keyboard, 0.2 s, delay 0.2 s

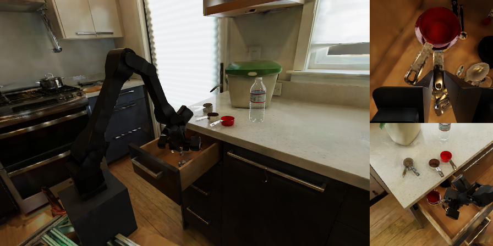R -46 454 718, 12 88 46, 97 -1 -24, 15. Camera 351, -3 40 92, 100 7 0

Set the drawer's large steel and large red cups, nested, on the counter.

> r15 s1 x15
